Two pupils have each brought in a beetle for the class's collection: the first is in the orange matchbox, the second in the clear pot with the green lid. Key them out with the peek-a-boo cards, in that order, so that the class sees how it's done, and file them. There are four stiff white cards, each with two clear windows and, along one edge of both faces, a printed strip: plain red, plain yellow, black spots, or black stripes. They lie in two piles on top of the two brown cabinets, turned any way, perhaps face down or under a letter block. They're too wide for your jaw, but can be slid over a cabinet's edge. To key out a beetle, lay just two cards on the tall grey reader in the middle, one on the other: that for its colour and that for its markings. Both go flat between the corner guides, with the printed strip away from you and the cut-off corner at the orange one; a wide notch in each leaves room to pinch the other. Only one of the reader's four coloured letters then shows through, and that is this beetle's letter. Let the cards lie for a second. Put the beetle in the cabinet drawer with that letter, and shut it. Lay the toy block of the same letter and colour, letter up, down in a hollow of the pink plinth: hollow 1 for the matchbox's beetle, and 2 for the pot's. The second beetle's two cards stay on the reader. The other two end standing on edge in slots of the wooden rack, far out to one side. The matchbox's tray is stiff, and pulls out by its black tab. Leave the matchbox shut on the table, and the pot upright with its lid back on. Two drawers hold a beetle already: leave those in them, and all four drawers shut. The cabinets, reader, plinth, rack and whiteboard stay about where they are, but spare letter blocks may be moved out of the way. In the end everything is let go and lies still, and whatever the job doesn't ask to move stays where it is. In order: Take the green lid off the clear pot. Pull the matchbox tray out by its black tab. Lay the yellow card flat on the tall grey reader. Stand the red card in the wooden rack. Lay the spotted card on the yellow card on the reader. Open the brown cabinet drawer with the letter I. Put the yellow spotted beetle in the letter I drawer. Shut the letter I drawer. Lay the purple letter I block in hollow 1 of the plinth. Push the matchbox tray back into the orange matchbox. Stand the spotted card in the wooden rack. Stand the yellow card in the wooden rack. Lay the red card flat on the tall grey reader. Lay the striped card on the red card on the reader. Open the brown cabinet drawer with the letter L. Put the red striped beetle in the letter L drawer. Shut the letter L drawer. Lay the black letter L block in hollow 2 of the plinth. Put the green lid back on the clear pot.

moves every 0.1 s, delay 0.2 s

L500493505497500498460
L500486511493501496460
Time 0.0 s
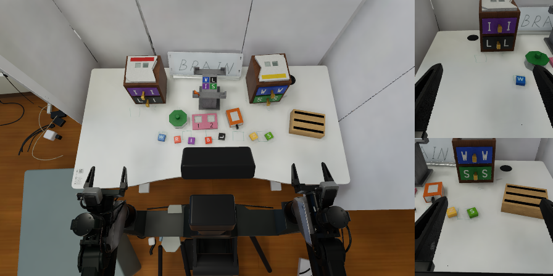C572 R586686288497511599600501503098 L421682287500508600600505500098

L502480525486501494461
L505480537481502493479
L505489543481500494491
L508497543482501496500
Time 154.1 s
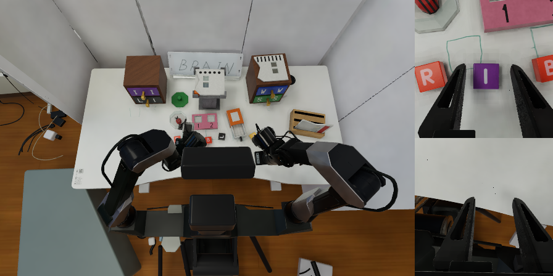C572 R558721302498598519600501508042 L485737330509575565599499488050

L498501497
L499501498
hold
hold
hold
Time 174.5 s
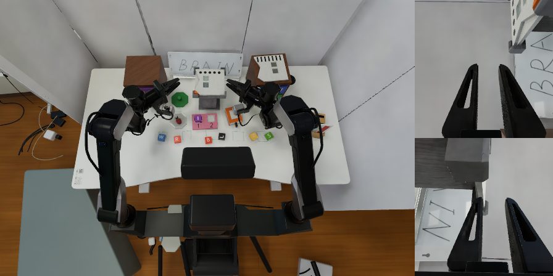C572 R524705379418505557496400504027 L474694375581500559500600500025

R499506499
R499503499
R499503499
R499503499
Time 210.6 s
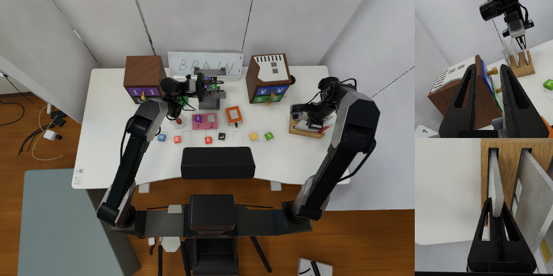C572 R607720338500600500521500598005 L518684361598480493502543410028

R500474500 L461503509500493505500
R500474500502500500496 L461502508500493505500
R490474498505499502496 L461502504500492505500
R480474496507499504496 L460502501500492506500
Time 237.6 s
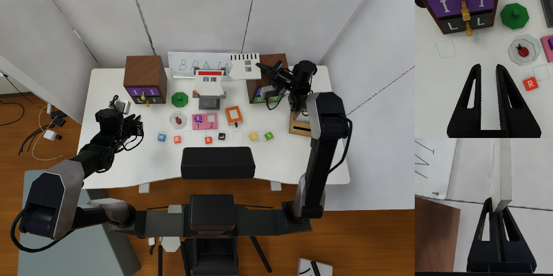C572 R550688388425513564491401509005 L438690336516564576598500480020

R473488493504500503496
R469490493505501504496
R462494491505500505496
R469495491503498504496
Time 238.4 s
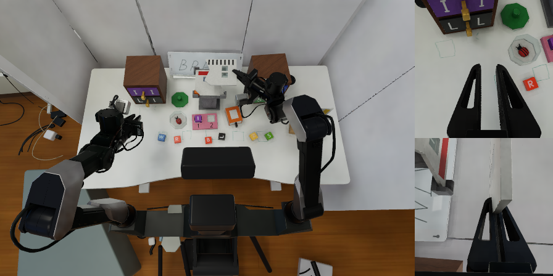C572 R528690383426507567497400506005 L438690336516564576598500480020

R482496500504499503496
R488495500504499503496
R491495500505499502496
R494495501505499502496
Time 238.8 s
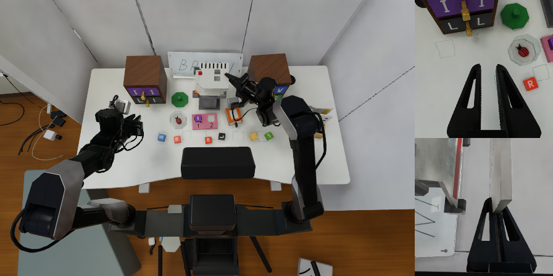C572 R520696382425505566498400505005 L438690336516564576598500480020

R494495501504499502496
R494493501504499502496
R493493500505499502496
R493492500505499502496
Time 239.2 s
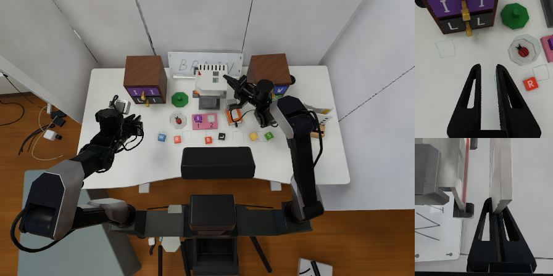C572 R520699382425505566498400505005 L438690336516564576598500480020

R495490500504499502496
R496487500504500502496
R496484501505500502496
R496484500505499502496
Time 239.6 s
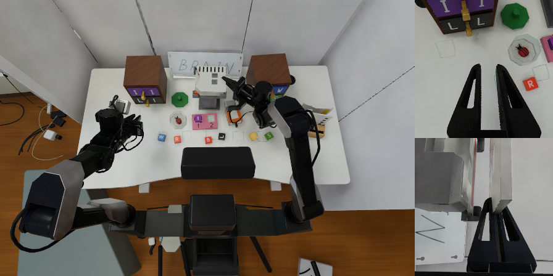C572 R519701382425505566498400505005 L438690336516564576598500480020

R496484500504499502496
R496484500504499502496
R497487500504499502496
R498492500
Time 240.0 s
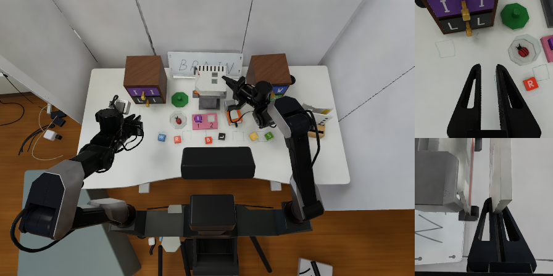C572 R519700383425504566498400504005 L438690336516564576598500480020

R499497500
hold
hold
R501508500
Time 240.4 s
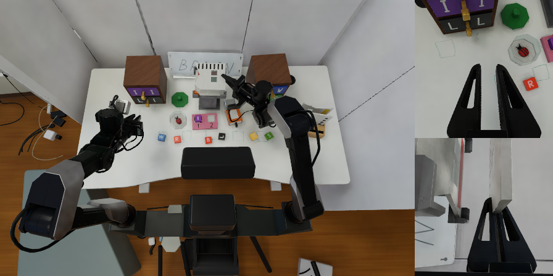C572 R518698383425501566499400501005 L438690336516564576598500480020

R502515500
R502521501
R503522501
R502515501
R502511501
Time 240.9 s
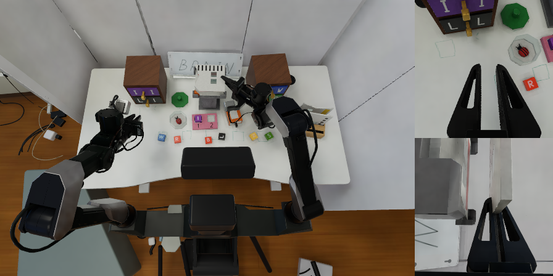C572 R518701383424500565500400500005 L438690336516564576598500480020

R502510501
R502509501
R501510501
R501510501
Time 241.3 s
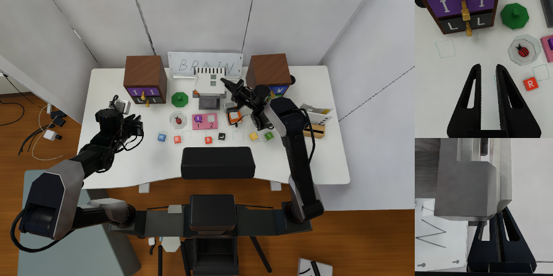C572 R518705382424500565500400500005 L438690336516564576598500480020

R502511501
R502510500
R502508500
R502505500
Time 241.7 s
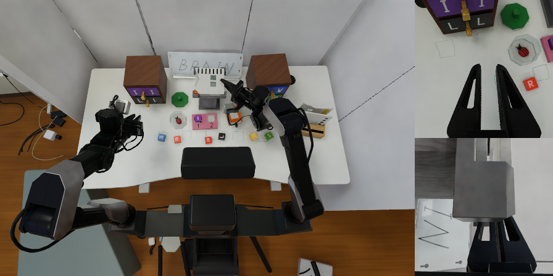C572 R517707383424499565500400500005 L438690336516564576598500480020

R501504500
R501504500
R502504500
R501503500
R500502500
R500502499
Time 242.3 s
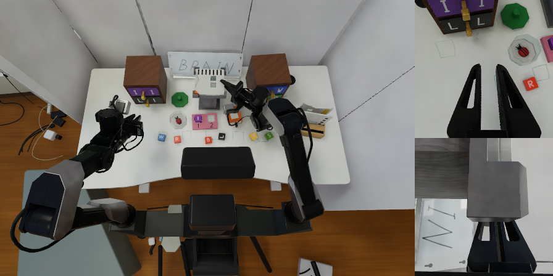C572 R518708383424500565500400500005 L438690336516564576598500480020

hold
hold
R500501500500500499516 L500500500500500500515
R500501500500500499516 L500500500500500500515
R501501500500500500511 L500500500500500500508
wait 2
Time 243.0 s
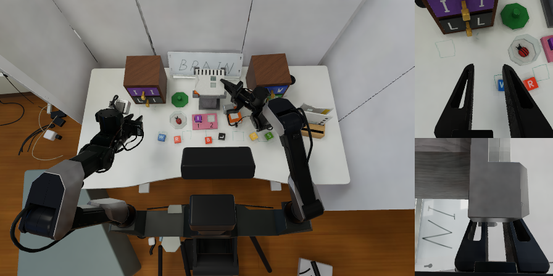C572 R517708383424500565500400500019 L438690336516564576598500480033

hold
R511501490498500498500 L500507511500499500500
R523499480496500496500 L500514522500497500500
R519496486497501497500 L499515517
R511484496496503501500 L499521518498497500500
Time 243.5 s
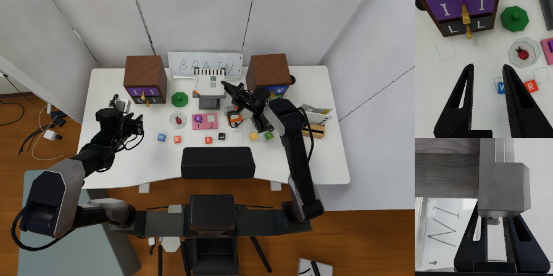C572 R521709378423504564497400503020 L438691340515562577598500482034

R505478500494503503500 L498524523499496500500
R505473501494503503500 L498532527498495501500
R503478501497502502500 L498526518497497501500
R505484500496503503500 L499528516497497500500
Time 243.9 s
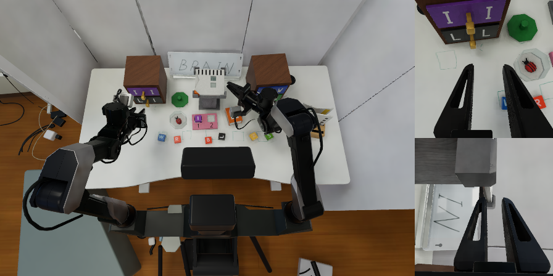C572 R525705378425508566499401510020 L438697347511562578599500485034

R507490500492504505500 L497529519499496500500
R508492499490505505500 L497536522498495500500
R505492500494504503500 L497529513497497500500
R506491499495504503500 L497530512498497500500
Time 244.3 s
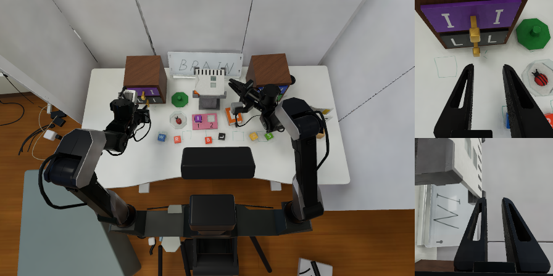C572 R526700377428511568504402520020 L437705354508562578600500490034

R508493499492504505500 L496532514500496500500
R509492498490505505500 L495541515498495500500
R508493500494504503500 L496534508496497501500
R508491498494504504500 L496533509497497501500
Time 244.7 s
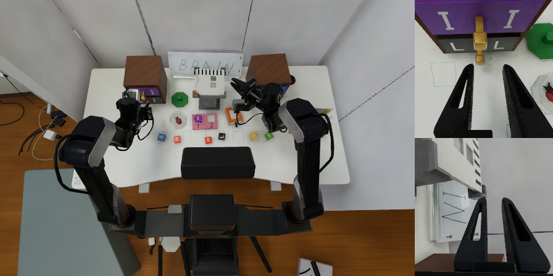C572 R528698377431515571511406531020 L436715361504561579600499495034

R511492497490506506500 L496532514500497500500
R510492497492506505500 L496533513499497500500
R512489495491507506500 L497531512497498500500
R514491493487509507500 L499524515
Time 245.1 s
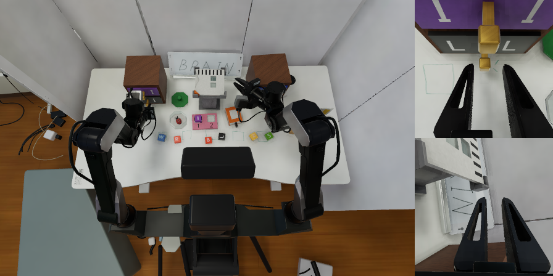C572 R532696376434519573520411541020 L435726365501562578600500499034

R516488492487510508500 L500515511
R516486491488510509500 L499508504
R517488489488510508500 L499504500
R517489488488511508500
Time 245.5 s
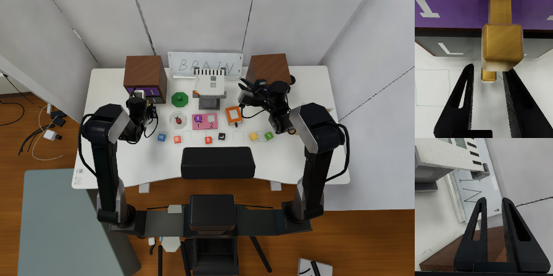C572 R537694373441527576535423554020 L435733369500563577600500500034

R518489487488511508500
R518489486488511508500
R519490485489512509500
R518490483489512509500
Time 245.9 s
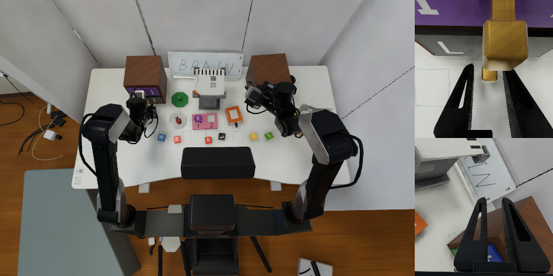C572 R543692368449536578551440561020 L434733369500564577600500500034

R518493482489512508500
R518492481490513508500
R518493480490513508500
R519493479490513508500
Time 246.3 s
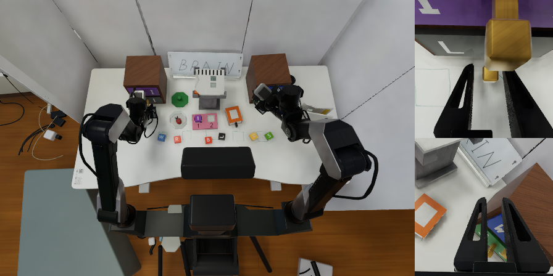C572 R550691362458544579569459560020 L434734369499563577600500501034

R519494479491514508500
R519494478491514508500
R519496476491514507500
R519496476492514507500
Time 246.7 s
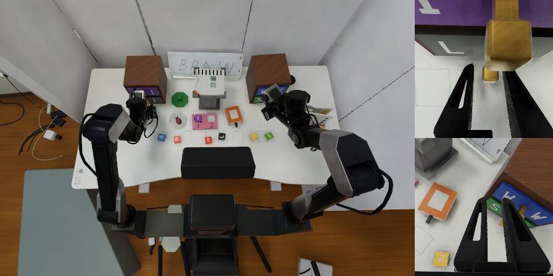C572 R558690352468554578585479549020 L434734370499563577600500501034

R511496485496508505500
R510496487498507503500
R511499486496509504500
R511500485495508504500
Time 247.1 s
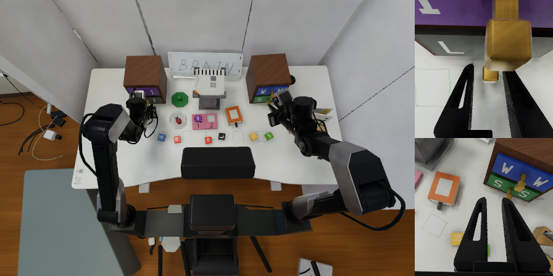C572 R563690346475558577592489538020 L434734370499563577600500501034

R509498489497506503500
R508498491498506502500
R506499493499505502500
R505500493499504502500
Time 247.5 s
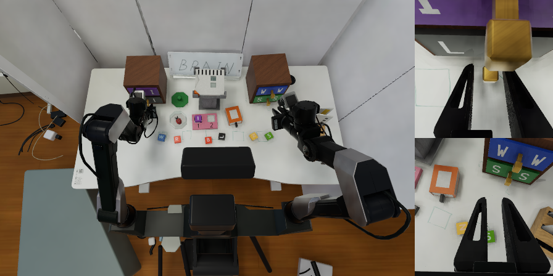C572 R567690340480562576596496528020 L434734370499563577600500501034

R505500493498504502500
R505500494498504501500
R505499495499504501500
R503499496
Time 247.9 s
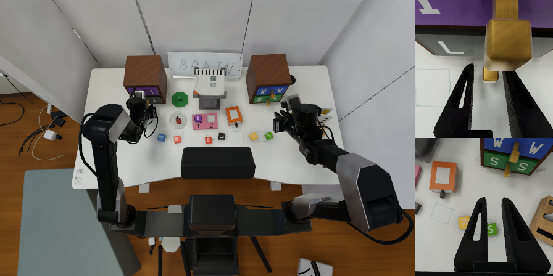C572 R568691338482563575597499524020 L434734370499563577600500501034

R502499498
hold
hold
hold
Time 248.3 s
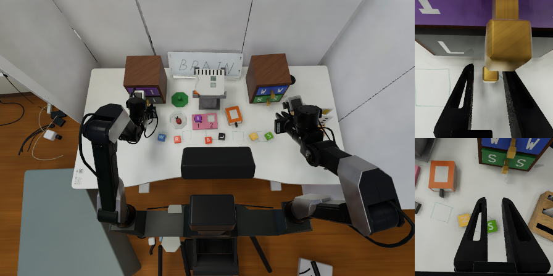C572 R569690337483564575598500522020 L434734370499563577600500501034

L500500500500501500467
L500500500500501500467
L500500501500500501481
L500500500500500501487
L500500500500501500487
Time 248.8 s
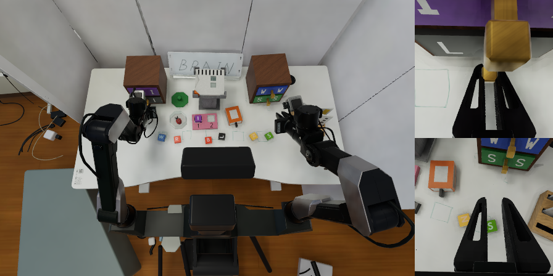C572 R569690337483564575598500522020 L434734370500563577600499500014

L500500500500500500487
L500499492
L501498484
L501499472
L500499467
L500499476
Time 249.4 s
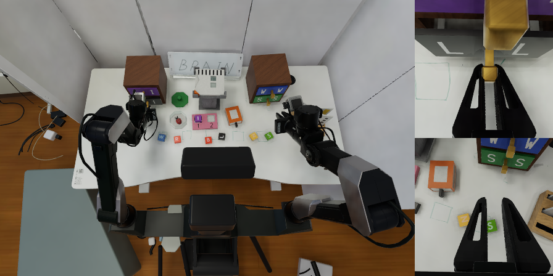C572 R569690337484564575598500521020 L434734366500563578600500500014

L501500479
L501499479
L500500479
L500500483
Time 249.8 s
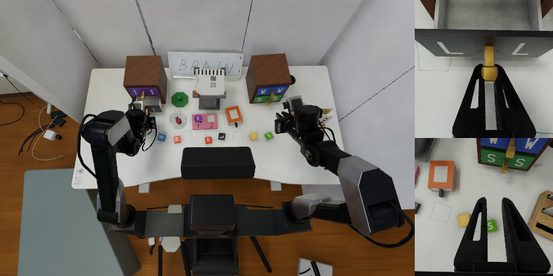C572 R569690337484564575598500521020 L434734357500563577600500500014

L500500486
L500500488500499499490
L500500489
L500500491
